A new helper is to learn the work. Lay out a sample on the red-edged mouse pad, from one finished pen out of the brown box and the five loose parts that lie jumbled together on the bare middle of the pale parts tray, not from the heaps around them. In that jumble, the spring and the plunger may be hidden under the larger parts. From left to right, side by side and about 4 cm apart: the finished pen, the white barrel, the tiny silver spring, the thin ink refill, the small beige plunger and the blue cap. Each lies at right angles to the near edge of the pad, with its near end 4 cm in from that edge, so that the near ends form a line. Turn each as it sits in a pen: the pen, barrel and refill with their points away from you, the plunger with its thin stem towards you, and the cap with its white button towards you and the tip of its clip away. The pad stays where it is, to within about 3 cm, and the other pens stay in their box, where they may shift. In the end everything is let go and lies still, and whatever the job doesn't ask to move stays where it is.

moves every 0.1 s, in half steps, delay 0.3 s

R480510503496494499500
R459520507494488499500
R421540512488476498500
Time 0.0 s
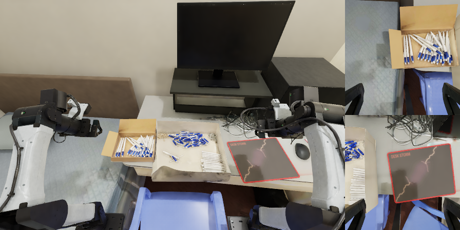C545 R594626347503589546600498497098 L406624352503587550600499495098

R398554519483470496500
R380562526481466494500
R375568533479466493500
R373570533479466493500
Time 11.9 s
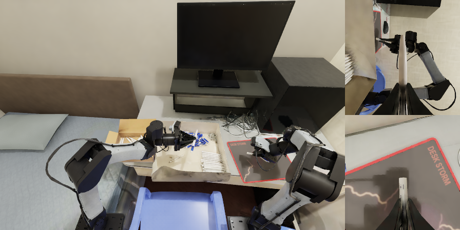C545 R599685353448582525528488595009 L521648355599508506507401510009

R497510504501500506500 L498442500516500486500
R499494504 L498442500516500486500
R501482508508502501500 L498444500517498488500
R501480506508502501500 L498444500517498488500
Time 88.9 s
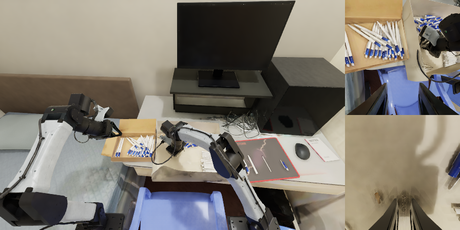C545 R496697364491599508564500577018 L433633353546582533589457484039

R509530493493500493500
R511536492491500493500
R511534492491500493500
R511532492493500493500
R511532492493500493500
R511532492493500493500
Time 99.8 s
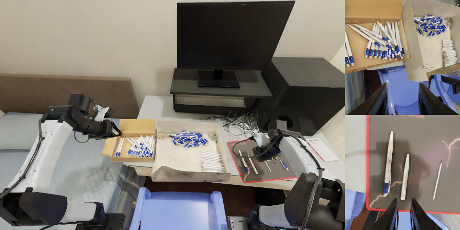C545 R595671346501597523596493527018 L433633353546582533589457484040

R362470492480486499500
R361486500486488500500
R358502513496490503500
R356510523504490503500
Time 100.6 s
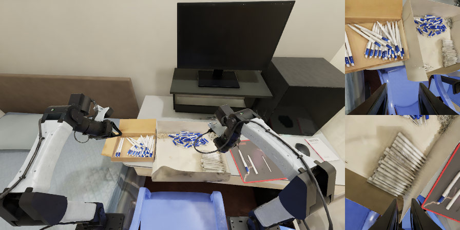C545 R545659347491599512584501554018 L433633353546582533589457484040

R333540562533478534500
R330548559531476534500
R330552557531474534500
R326548557533472536500
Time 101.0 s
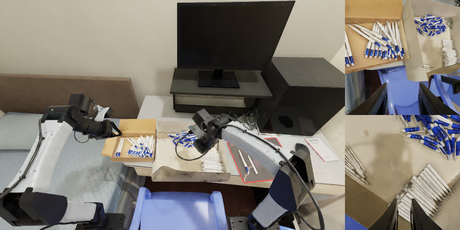C545 R522665352479595521577503563018 L433633353546582533589457484040

R353552550528478531500
R380556542521482523500
R422562532512488513500
R449568525505492505500
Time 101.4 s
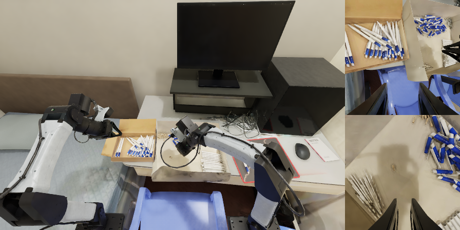C545 R498674357462589527567506574018 L433633353546582533589457484040

R470562516502494500500
R479558511500494498500
R483538508502494498500
R485524506504496499500
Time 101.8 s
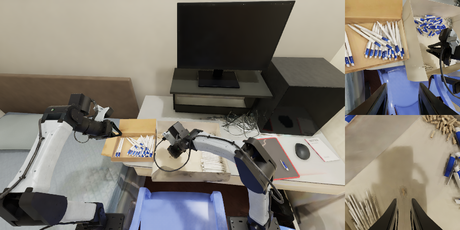C545 R491685360459588526565508576018 L433633353546582533589457484040

R485512508506496501500
R485508508506496501500
R485508506506496501500
R487508506506496501500
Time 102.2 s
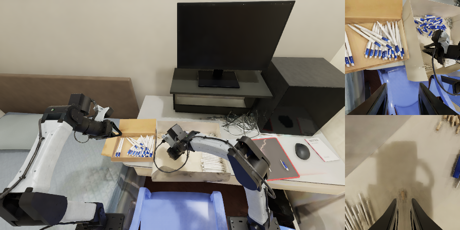C545 R491689360460588524565508576018 L433633353546582533589457484040

R487508506506496501500
R487510506504496501500
R487510506504496501500
R486510504504496499500
R487510506504496499500
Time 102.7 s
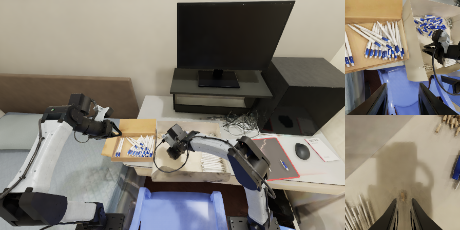C545 R490688360460588525564508576018 L433633353546582533589457484040

R487510506504496499500
R487510506504496499500
R487510506504496499500
R488522502504496499500
R488532500504496499500
R492534499
R498538498502498498500
R502532498
R502530498499500496500
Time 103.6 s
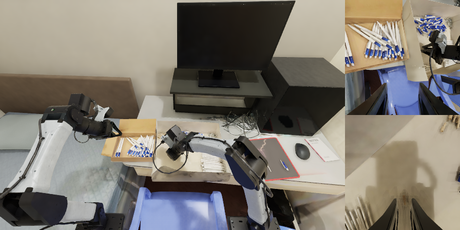C545 R489691360459588525563508577018 L433633353546582533589457484040

R504526497499500496500
R504528497499500494500
R505532495499500494500
R505532495497500494500
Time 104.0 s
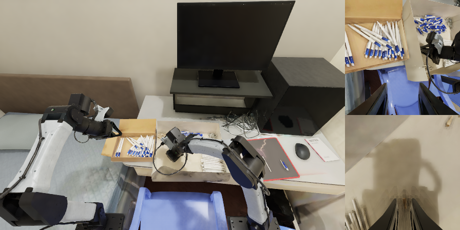C545 R489694360460589524563508577018 L433633353546582533589457484040

R506530497499500494500
R506524497
R506522497
R506522497
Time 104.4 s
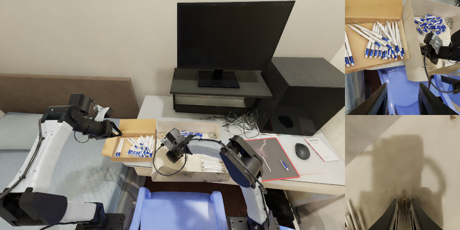C545 R489697359461589522563508577018 L433633353546582533589457484040

R506522497
R506522497
R506522497
R506522497
R507522495
R509522493497500494500
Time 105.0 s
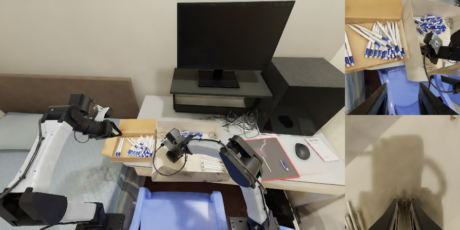C545 R489697360461589523563508577018 L433633353546582533589457484040

R511522491495500495500
R511522491495500495500
R511522491495500493500
R511522491495500493500
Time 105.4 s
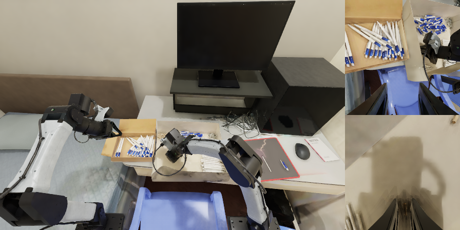C545 R488697360460589524563507577018 L433633353546582533589457484040

R511522491495500493500
R511522491495500495495
R511522491495500495495
R511522491493500495493
R511522489493500495494
R510520487493500495495
R510520485491500495495
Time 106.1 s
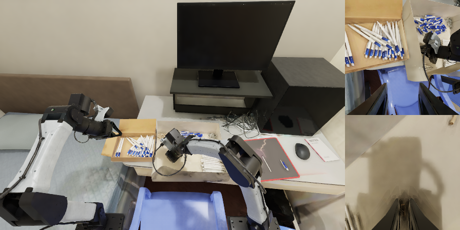C545 R488697361461589525563506577010 L433633353546582533589457484040

R510520485491500495495
R512520484491500495500
R512520484491500495500
R512520484491500495500
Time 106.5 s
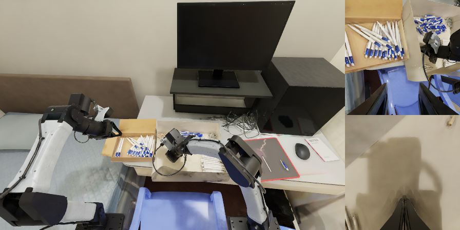C545 R488697361461588526563505577004 L433633353546582533589457484040

R508500487496500499506
R506478487498498502500
R503452490503498506500
R501426492508498511500
R501400496510500515500
R500374500515500518500
R521358503514506516500
R548358500509510511500
R596370493500518498500
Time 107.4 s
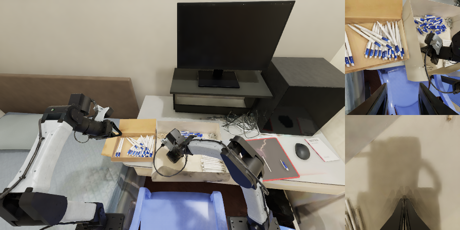C545 R490694359461589526563505577004 L433633353546582533589457484040

R633386487492524487500
R661398481485530478500
R668400474482530474500
R669398468482530474500
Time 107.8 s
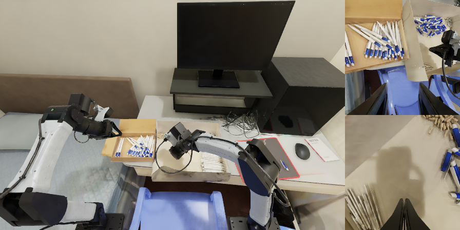C545 R499679358463589527567505574004 L433633353546582533589457484040

R669396468484528474500
R673402463487526476500
R674410461487524478500
R678426458489522481500
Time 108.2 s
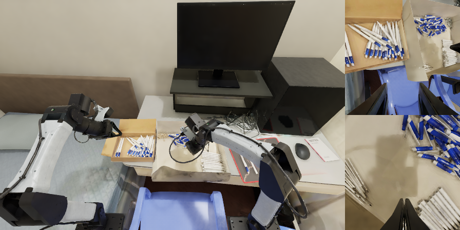C545 R524670355481596520579503562004 L433633353546582533589457484040

R676434459492520485500
R674448459498516488500
R670462458503514490500
R666480458511512491500
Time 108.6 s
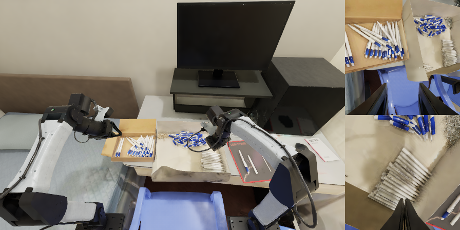C545 R555662352495599512588499547004 L433633353546582533589457484040

R663488465519510491500
R658498473533510494500
R654502490547510492500
R652504502557508490500
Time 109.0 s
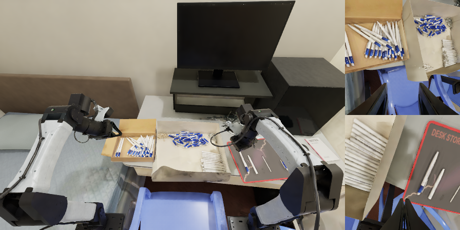C545 R580663347499600510593497537004 L433633353546582533589457484040

R649502515565506489500
R652502524569504489500
R653498528571504485500
R642496534567502485500
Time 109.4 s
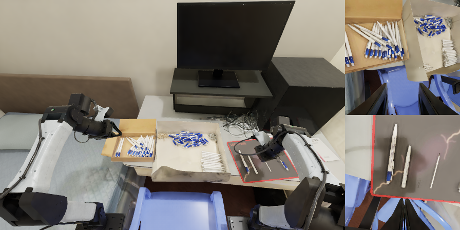C545 R609672340504596526597491520004 L433633353546582533589457484040

R630498535562500484500
R592508536545496492500
R560514530534496496500
R532516528520494501500
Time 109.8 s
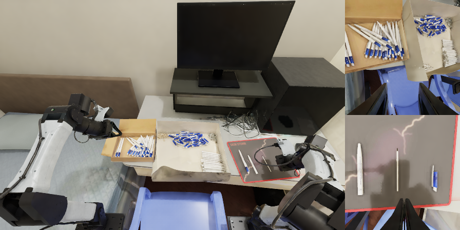C545 R629678339508589545599487509004 L433633353546582533589457484040

R515524522513494506500
R508524515507496507500
R508520511505498507500
R508498511508500501500
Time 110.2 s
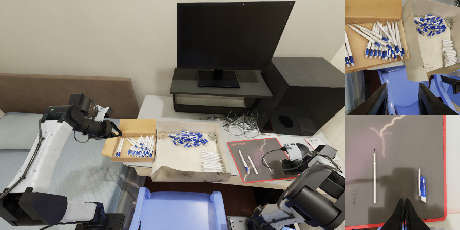C545 R635688341503587550599491509004 L433633353546582533589457484040

R509484511510500499500
R512472513513500494500
R509470511513500494500
R509472511511500494500
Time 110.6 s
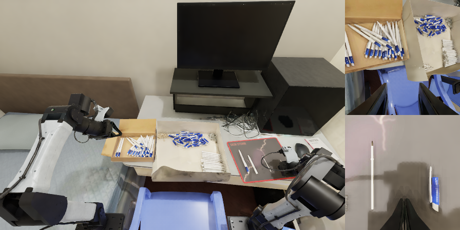C545 R634694340498588547599497510004 L433633353546582533589457484040

R509472509512500496500
R509472509512500496500
R509472509512500496500
R509472509512500496500
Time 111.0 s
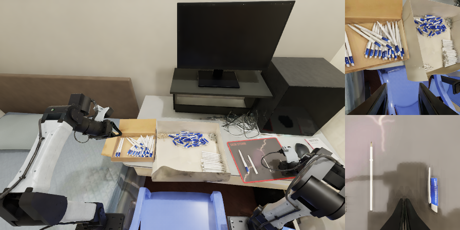C545 R634694341499588547599496510004 L433633353546582533589457484040

R509472509512500496500
R509474509509500495500
R507474509509500495500
R507474509509500495500
R507474509509500495500
R507474509509500495500
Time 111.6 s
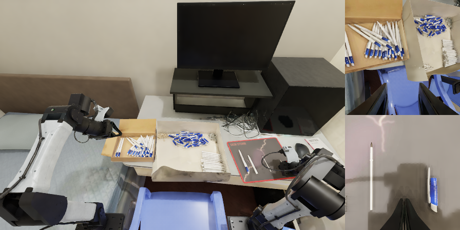C545 R635693341498588548599497510004 L433633353546582533589457484040

R507474509509500495500
R507474509509500495500
R507478507507500495500
R507484505
R504490503
R504492501
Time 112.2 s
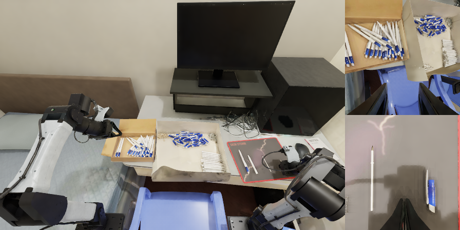C545 R635691342499586551599495510004 L433633353546582533589457484040

R504492501
R504492501
R504492501
R504492501
R504492501
R504494501
R504496501
R502498502
R502498502
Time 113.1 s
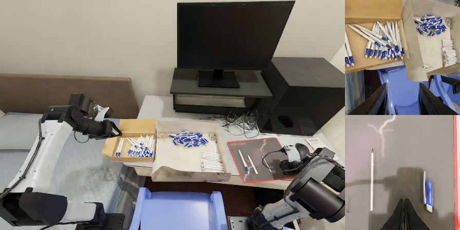C545 R635690342500586551599495509004 L433633353546582533589457484040

R502498502
R502498502
R502498502
R502498502
R502498502
R502498502
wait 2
R500508500498500502500
R499518496495500505500
R497530492493500507500
R494540489489500511500
R492548485488500514500
R490550483488498514500
R490538487489498511500
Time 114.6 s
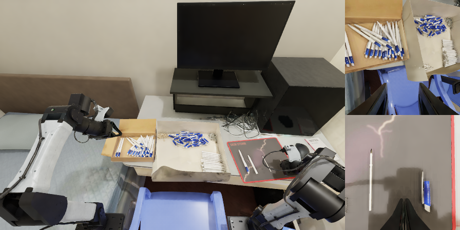C545 R636691341499586551599495510004 L433633353546582533589457484040

R491528491493498509500
R491520493495500507517
R491518493495500507517
R491518493495500507510
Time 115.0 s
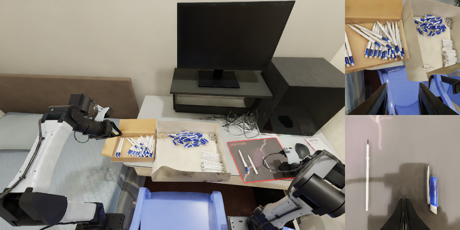C545 R636695340496588548599499510004 L433633353546582533589457484040

R491518493495500507500
R491518493495500507500
R491518493495500507500
R496496497500500500500
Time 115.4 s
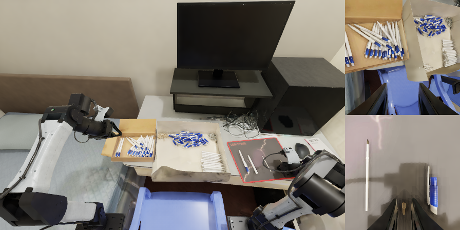C545 R635696340496588548599499510020 L433633353546582533589457484040

R502470500505500493500
R503438504508500485500
R503410508511500478500
R479398511496500484525
R457402510479502495525
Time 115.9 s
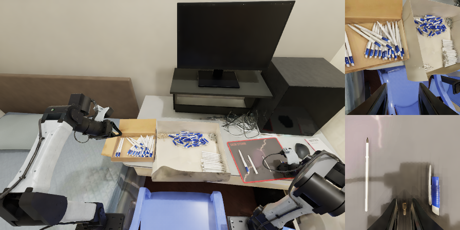C545 R636694340497587549599498510020 L433633353546582533589457484040

R430416505460504505514
R414432489447510513500
R424468472448514515500
R439498464451514514500
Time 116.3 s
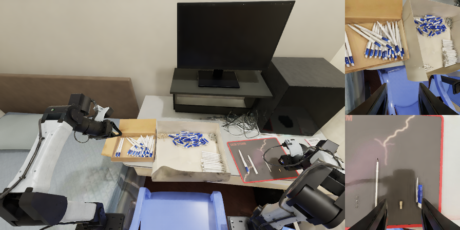C545 R632677346502587548598490514044 L433633353546582533589457484040

R462522459461514511500
R481524464472512506500
R493512475482508500500
R498504484490506497500
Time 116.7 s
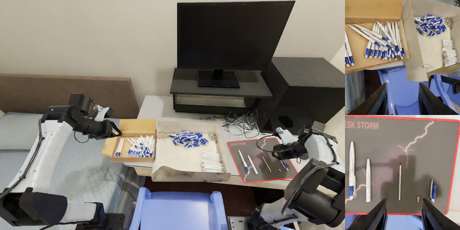C545 R622673345496595530599500513045 L433633353546582533589457484040

R496504488492504497500
R497502490494504497500
R497502490494504497500
R497502490494502499500
